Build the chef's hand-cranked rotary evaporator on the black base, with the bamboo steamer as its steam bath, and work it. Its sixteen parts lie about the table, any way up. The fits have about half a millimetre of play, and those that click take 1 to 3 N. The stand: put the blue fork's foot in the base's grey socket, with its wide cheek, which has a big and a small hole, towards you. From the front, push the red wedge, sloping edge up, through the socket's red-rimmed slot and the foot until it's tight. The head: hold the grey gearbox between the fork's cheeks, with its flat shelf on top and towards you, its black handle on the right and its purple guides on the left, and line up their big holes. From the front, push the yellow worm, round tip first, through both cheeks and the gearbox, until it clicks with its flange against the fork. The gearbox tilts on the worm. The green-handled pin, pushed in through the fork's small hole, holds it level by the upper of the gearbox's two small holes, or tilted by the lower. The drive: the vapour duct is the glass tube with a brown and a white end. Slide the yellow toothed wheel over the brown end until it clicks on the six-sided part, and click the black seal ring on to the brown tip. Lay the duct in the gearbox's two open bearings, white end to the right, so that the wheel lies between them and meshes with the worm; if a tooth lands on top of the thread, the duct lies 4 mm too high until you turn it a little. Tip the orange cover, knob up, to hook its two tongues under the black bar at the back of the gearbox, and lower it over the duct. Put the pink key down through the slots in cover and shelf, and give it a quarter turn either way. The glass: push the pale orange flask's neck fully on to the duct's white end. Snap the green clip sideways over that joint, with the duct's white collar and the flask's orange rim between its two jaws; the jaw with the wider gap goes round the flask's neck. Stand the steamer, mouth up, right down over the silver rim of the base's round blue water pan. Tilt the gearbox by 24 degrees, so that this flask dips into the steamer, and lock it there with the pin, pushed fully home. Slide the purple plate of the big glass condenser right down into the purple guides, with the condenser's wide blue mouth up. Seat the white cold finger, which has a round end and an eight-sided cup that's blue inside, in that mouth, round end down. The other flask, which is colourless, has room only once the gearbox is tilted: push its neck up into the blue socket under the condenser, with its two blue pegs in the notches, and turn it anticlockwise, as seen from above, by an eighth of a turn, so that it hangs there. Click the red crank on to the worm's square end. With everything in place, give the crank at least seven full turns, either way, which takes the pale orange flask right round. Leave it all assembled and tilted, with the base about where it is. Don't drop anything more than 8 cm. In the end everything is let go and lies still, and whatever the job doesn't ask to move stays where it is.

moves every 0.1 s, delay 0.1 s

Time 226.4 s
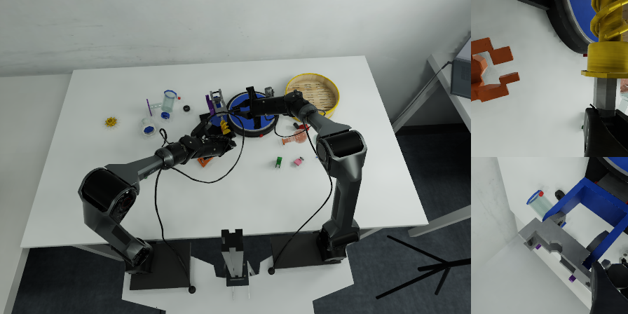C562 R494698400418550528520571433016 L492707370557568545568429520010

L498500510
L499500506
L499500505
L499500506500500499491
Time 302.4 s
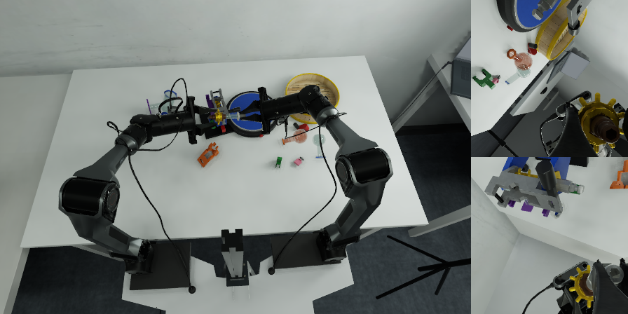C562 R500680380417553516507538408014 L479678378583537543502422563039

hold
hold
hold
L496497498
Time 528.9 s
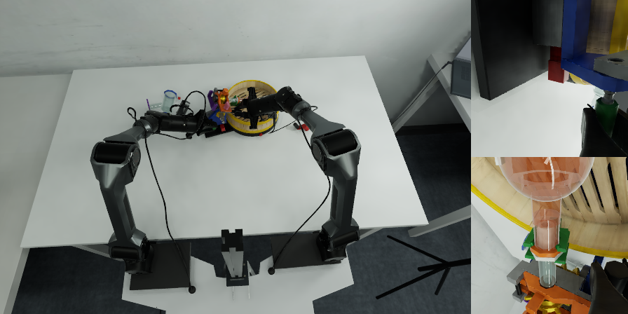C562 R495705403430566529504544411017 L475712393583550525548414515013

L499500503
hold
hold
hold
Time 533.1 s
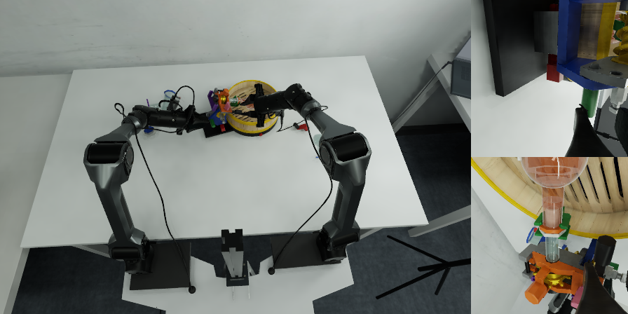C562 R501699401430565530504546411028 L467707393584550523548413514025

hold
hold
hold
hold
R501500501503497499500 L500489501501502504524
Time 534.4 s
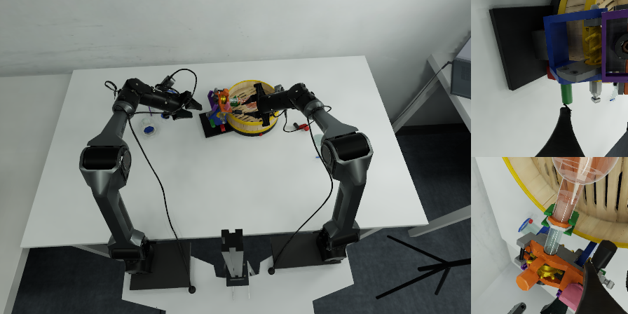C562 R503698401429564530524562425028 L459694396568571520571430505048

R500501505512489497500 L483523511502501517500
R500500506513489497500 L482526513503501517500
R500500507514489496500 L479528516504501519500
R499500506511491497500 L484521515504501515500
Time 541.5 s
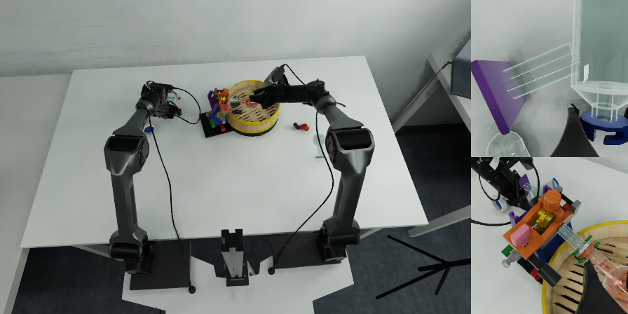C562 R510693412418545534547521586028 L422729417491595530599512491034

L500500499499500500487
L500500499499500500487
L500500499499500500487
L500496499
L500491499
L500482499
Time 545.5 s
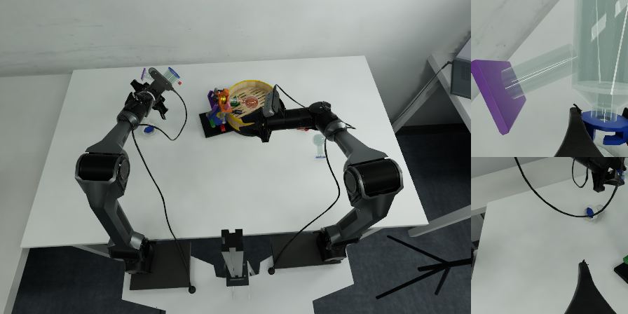C562 R499674367406533510516516597036 L421693417492564576565561455034

R498496492 L512478487513518512490
R499497493 L514479486513518512490
R499497493 L515480483513518512490
R499497493 L517481481513518511490
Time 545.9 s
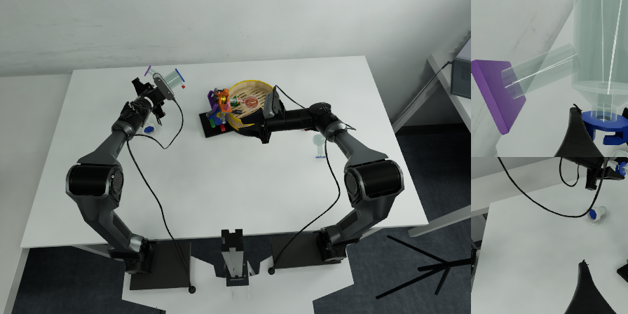C562 R499673366406533510516516597036 L424687413499554584547574453034

R499498495 L519482479513518510490
R499498497 L521483477513519510490
L522484474512519510490
L523486472512519509490
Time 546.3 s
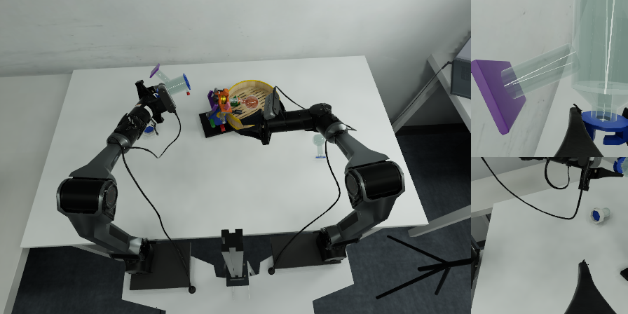C562 R499673365406532509514516598036 L431679405512541591524587458034

L524488470512518508490
L525490468512518508490
L525491465513518509490
L526493463513518509490
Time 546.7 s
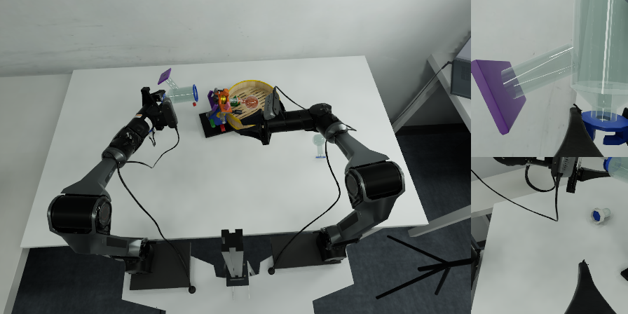C562 R499673365406532509514516598036 L438674395527530592507594467034

L518497474508513506490
L518498474508512505490
L519498470508513504490
L516500474507511503490
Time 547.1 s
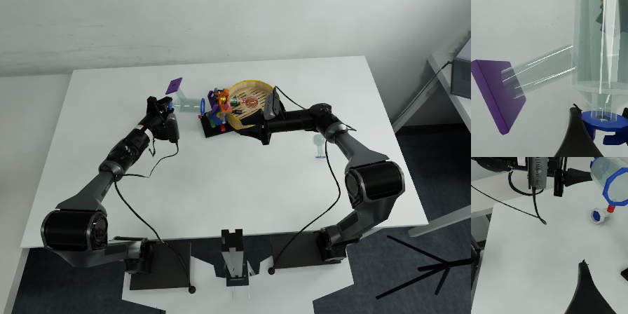C562 R499673365406532509514516598036 L445672386538523590495597478034

L523503475507514504490
L529506476507516505490
L524507482505513504490
L529511488504514504490
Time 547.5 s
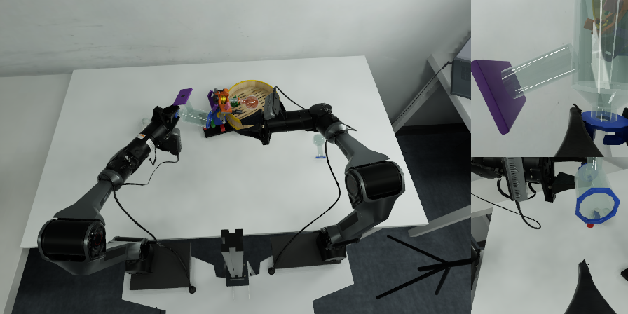C562 R499673365406532509514516598036 L452672379550518585485598488034

L537515493503516505490
L532515496501513503490
L534517497502514504490
L535517497502515503490
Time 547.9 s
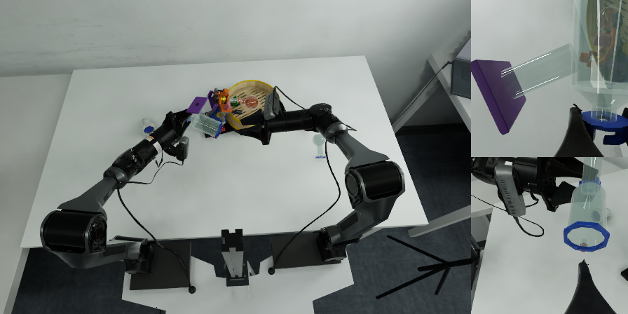C562 R499673365406532509514516598036 L461675378560518578478597495034

L530514497502513502490
L529514495502512502490
L527513495501511501490
L525513495501510501490
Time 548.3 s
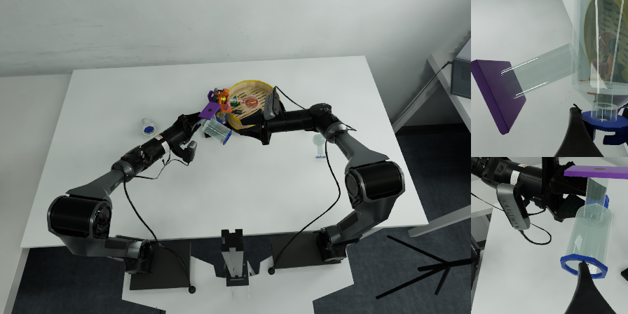C562 R499673365406532509514516598036 L470678377570518570473596502034

L522512495500509500490
L519511495500508500490
L516510496500507500490
L514509496500506500490
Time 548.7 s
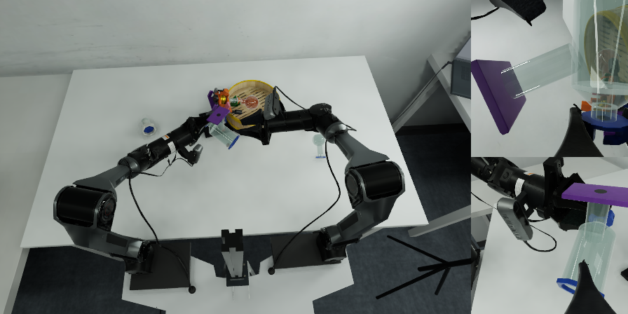C562 R499673365406532509514516598036 L475681376575517564472596507034

L513509496499506499490
L513508496499505499490
L513508495499505499490
L512508495499505499490
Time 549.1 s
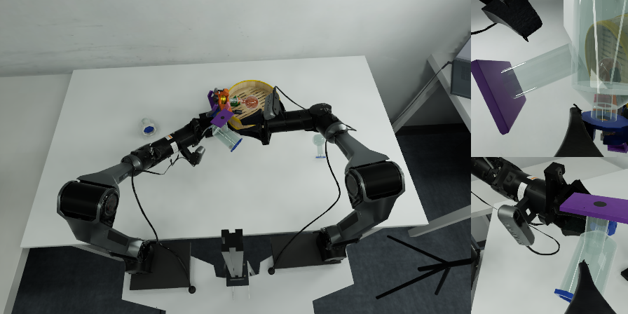C562 R499673365406532509514516598036 L478682376577517561471595510034

L509507497498503499490
L507506498498502499490
L505505498497502499490
L504506498497501499490
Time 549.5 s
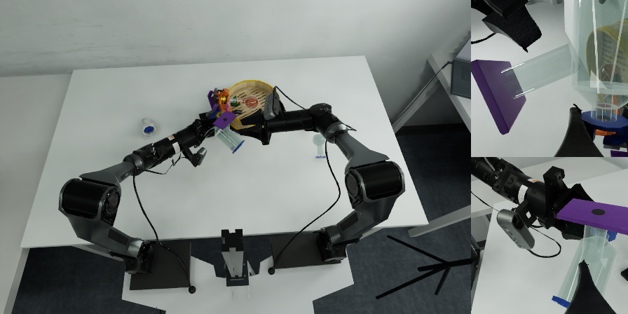C562 R499673365406532509514516598036 L479682375579517559471595511034

L504506499497501499490
L504506499497501498490
L503505499497501498490
L502502499
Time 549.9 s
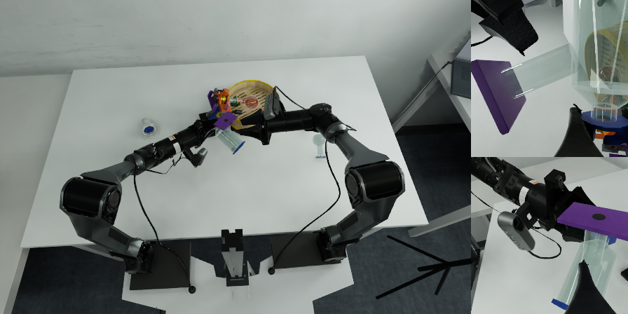C562 R499673365406532509514516598036 L479684375579518558471595510034

hold
hold
hold
hold
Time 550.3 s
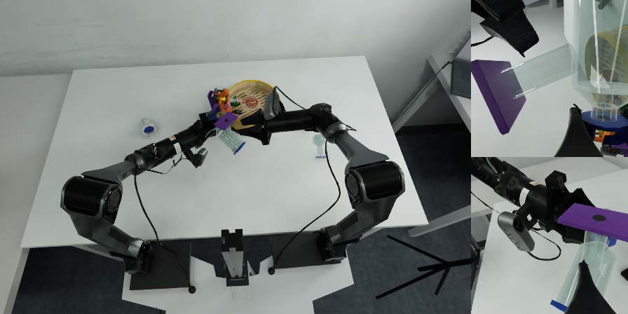C562 R499673365406532509514516598036 L480684375580517558473596509034

hold
R491504501
R483506502501501499500
R480508504
R483510507
R486510508
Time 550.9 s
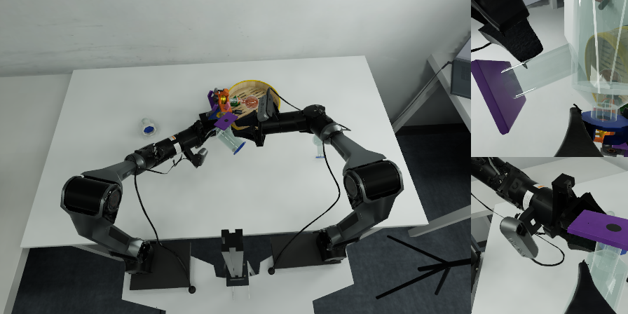C562 R494673364406532508514515598036 L480684375580517558473596509034

R489508508
R490506507
R491505507
R494505507
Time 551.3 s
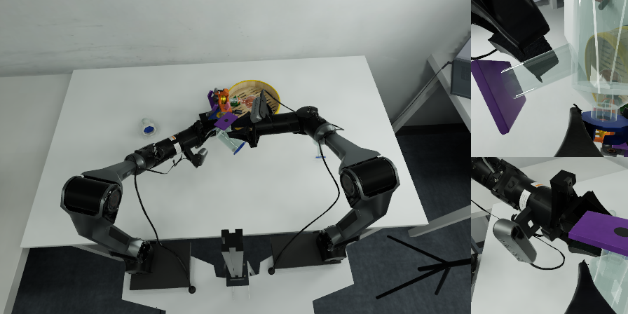C562 R490675364406532509514516598036 L480684375580517558473596509034

R494505507
R493505507
R494505506
R497504506
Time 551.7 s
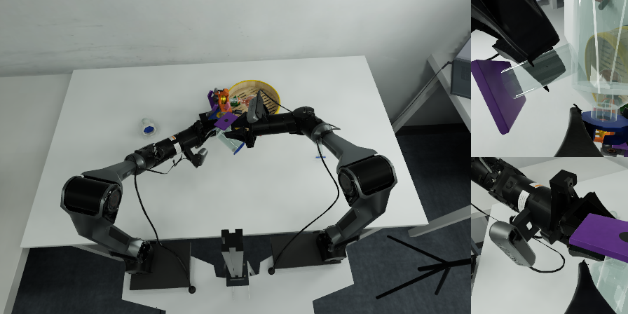C562 R488676364406532509514516598036 L480684375580517558473596509034

R499503506
R499503506
R499503505
R500503505
R500502504
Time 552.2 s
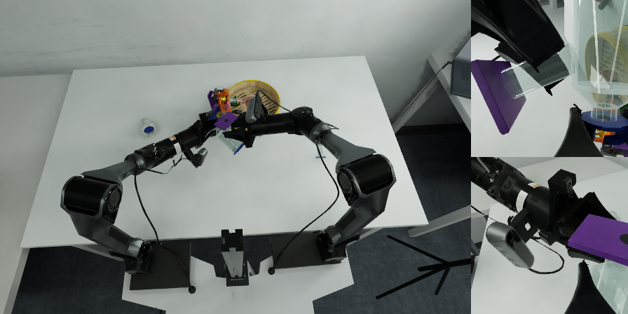C562 R487676365406533509515515598036 L480684375580517558473596509034

R500501503
hold
hold
hold
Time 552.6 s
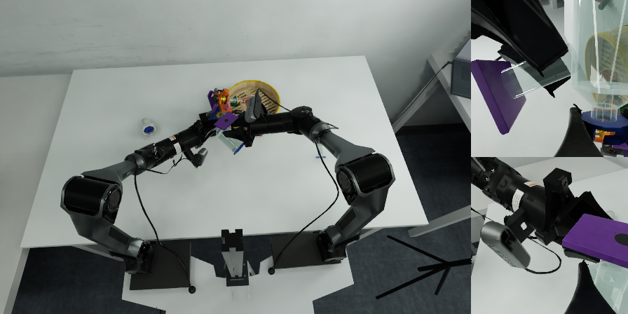C562 R487677366406533510515515598036 L480684375580517558473596509034

hold
R500500500500500501472
R500500500500500501472
R500501499500500500485
R500500499500500500488
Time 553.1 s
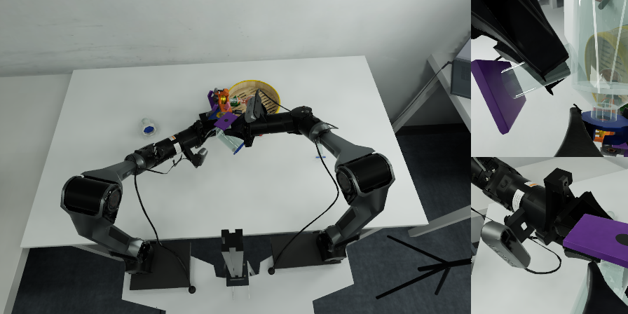C562 R487677366406533510515514598022 L480684375580517558473596509034

R500500500500500500488
R500500500500500500488
hold
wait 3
L500500500500500500515
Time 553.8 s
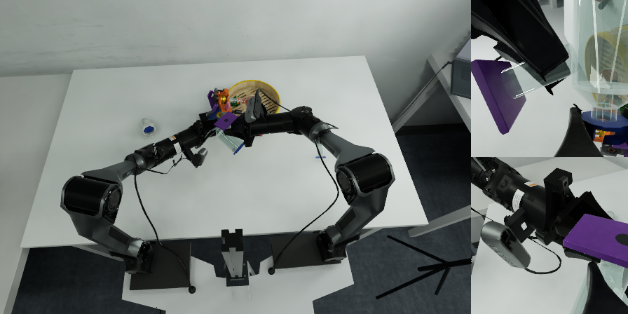C562 R487677366406533510515514598022 L480684375580517558473596509034

L500500500500500500515
L500500500500500501511
R500498499 L499503500
R500498499 L499503500
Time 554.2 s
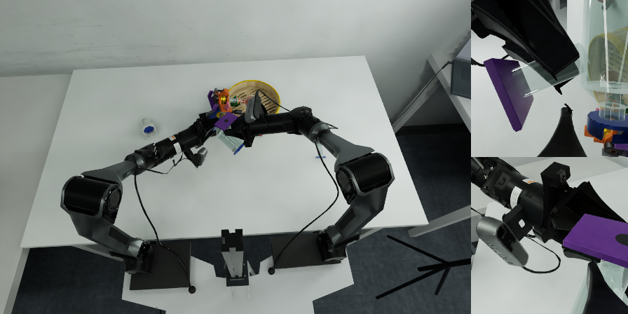C562 R487677366406533510515515598022 L480683375580516558474596509047

R500498499 L499503501
R500498499 L495502498
R500498499 L490501496
R500498499 L484500491
L482499488
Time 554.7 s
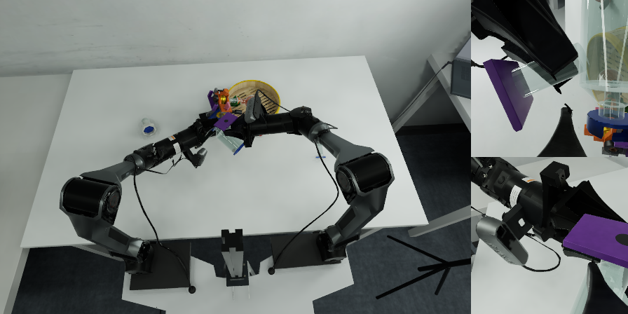C562 R487677366406533509515515598022 L478683374580517558472596510047

L483499487
L489501491
L490502492
L490503493
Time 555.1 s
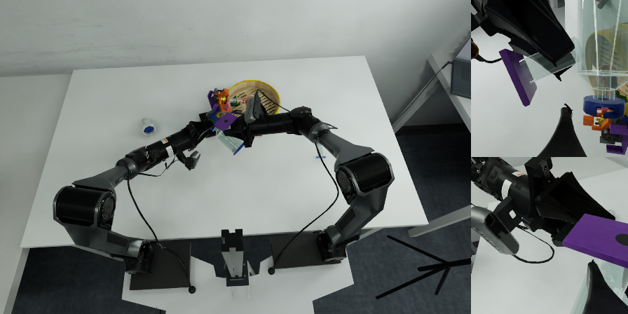C562 R487677366406533509515515598022 L475681371580517558472596510047

L490502492
L491502492
L491503492
L491503492
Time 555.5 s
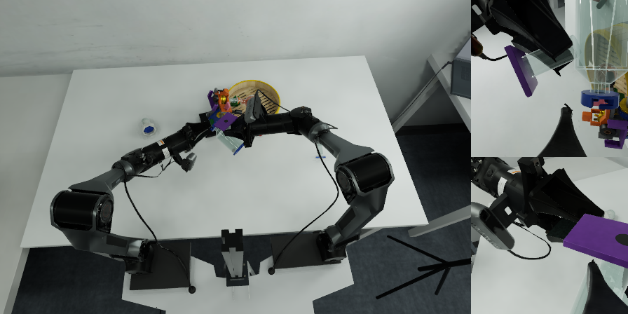C562 R487677366406533509515515598022 L472681369580517558472596511047

L492503493
L495503495
L497504497
L498504497
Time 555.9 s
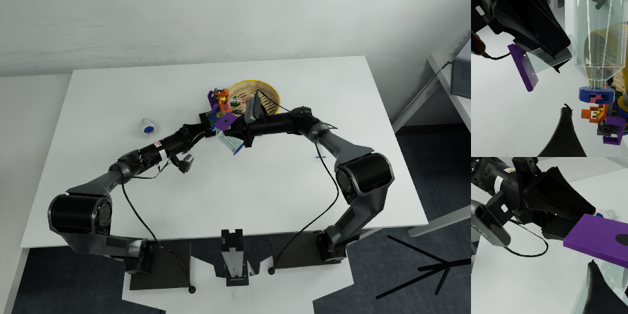C562 R487677366406533509515515598022 L471680368580517558472596511047

L498504497
L498504498
L498503498
L499502499
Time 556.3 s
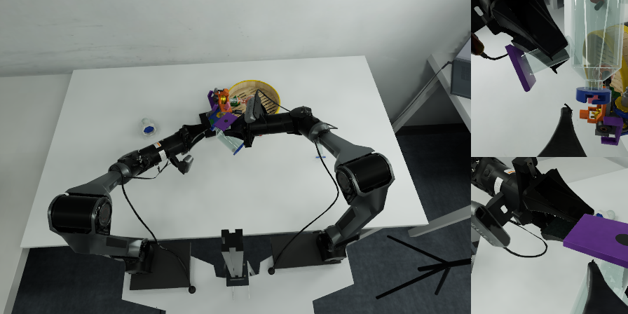C562 R487677366406533509515514598022 L470681368580517558473596510047

hold
hold
hold
R498500502496501500490 L498500502497499497500
R496499504491502500490 L495499504493498495500
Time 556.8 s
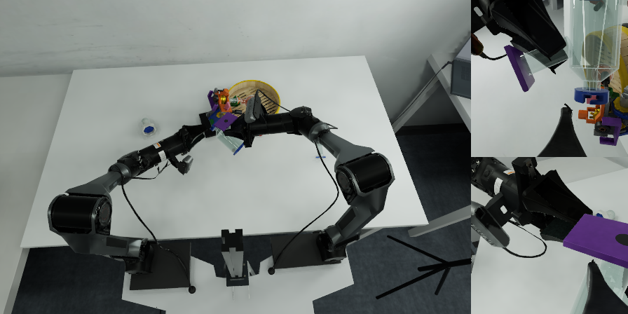C562 R487677366406533509515515598022 L470681368580517558473596509047

R494499508485503499490 L492499507488496491500
R493499512480504499490 L490499510484495489500
R492502514477506498490 L489498512482494487500
R492503515476506498490 L489497513482494486500
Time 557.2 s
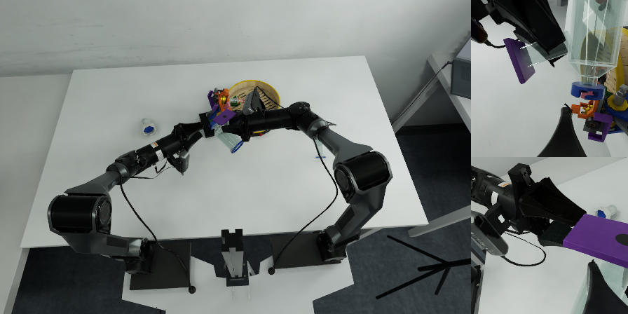C562 R485675368407535508520533592022 L467681369579517560485599493047

R492504515476507498490 L488497514482494486500
R492504516476508498490 L488497514482494486500
R492504516476508497490 L488497513483494486500
R493504516477509497490 L488497512483495485500
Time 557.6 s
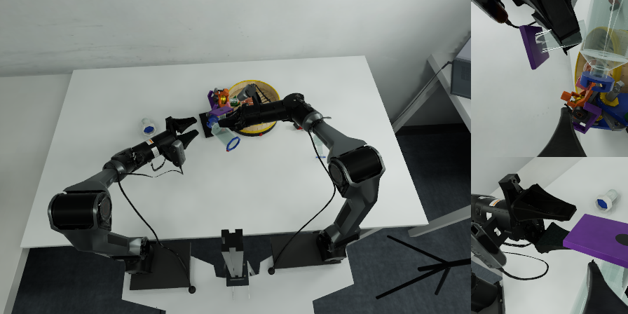C562 R483675373408540506529555578022 L463680373577516562502596473047

R493505517477510497490 L487497512483495485500
R494505517477510497490 L487497512483495486500
R494505518477511497490 L487497512484495486500
R494505518478511497490 L488497512484495486500
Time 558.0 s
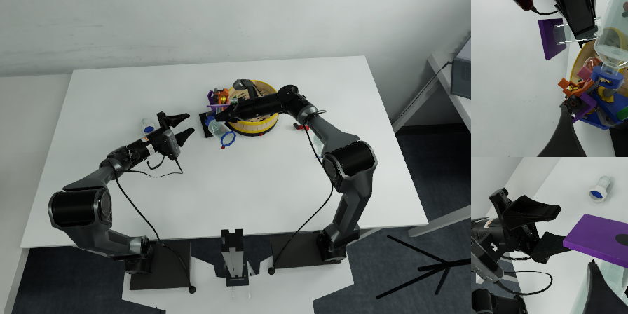C562 R481676377410544505538570561022 L459679375575515564518589458047

R494505518479512497490 L488497511484495486500
R494505518479513497490 L488497511485495487500
R494505518479513498490 L488498510486495487500
R494505519479514498490 L488498510486496487500
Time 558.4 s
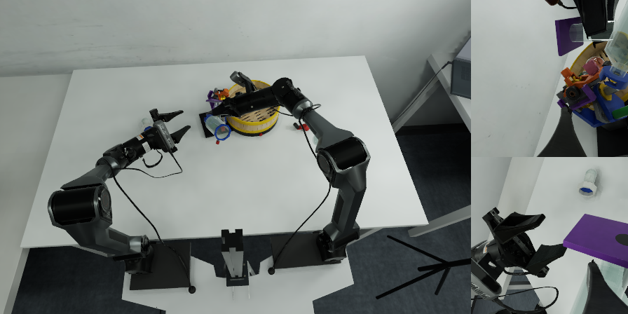C562 R479676382413549505548581534022 L454679378573514567536575445047

R495505519480514498490 L488498510487496488500
R495505519480515498490 L489498509487496488500
R495504519481515498490 L490498508488496489500
R495504520481516498490 L490498508489496490500
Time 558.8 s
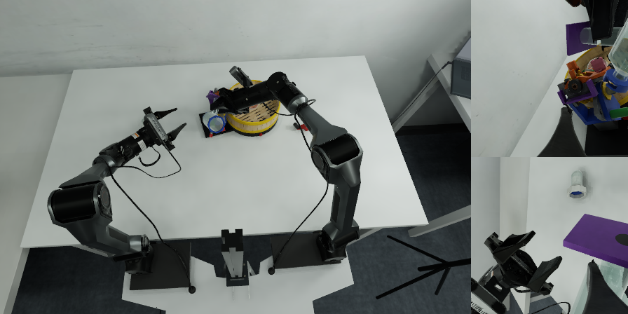C562 R477677386415552507553584511022 L451678380572514568547562438047

R496504520481516498490 L490498508490497491500
R496504520482517499490 L490499508491497491500
R496504520482517499490 L494499506494498494500
R496504520483518499490 L497499505497499497500
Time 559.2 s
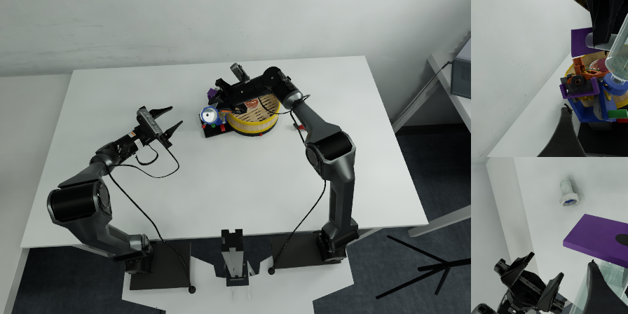C562 R476678391418557509555581480022 L447678381571513570557548433047

R497503521484518500490 L499499504
R497503521484518500490 L499499503
R497503521485518501490 L499500503
R497503520485519501490 L499500503
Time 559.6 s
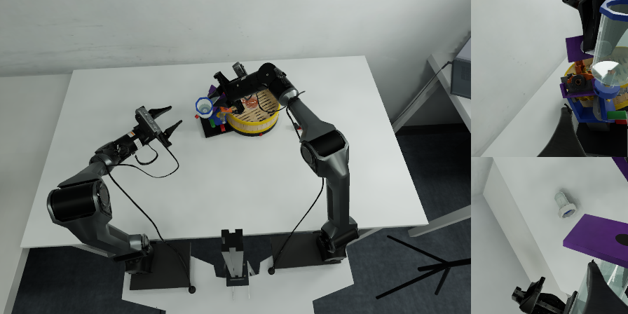C562 R475678395421560512551575458022 L447678381571513570557547433047

R497502520486519501490 L499500503
R497501520486519502490 L499499502
R498501520487519502490
R498501520488518503490
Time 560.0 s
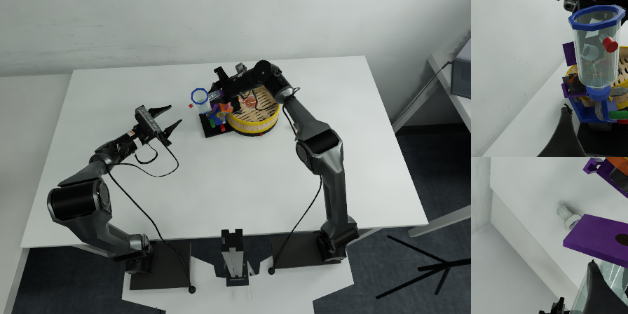C562 R474679400424563516541566437022 L447678382570513570557547433047

R498501519489518503490
R498500519489518503490
R498499519490518503490
R498499519490518504490
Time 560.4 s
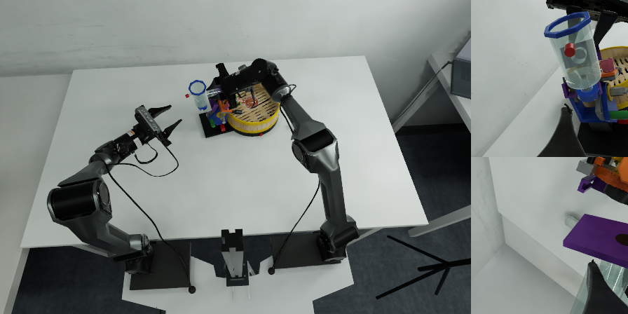C562 R473679404427565521525554420022 L447678382571513570557547433047

R497501517492516504490
R497503516493515504490
R497502514496511503490
R496502513499509502490
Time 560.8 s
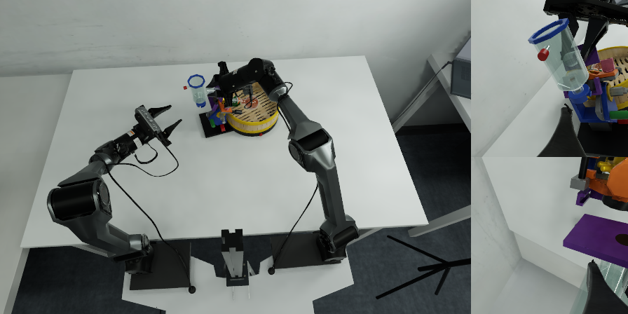C562 R472681407429566524512544411022 L447678382571513570557547433047

R496503512501507502490
R495504511502506502490
R496503511502505502490
R497501510503504502490
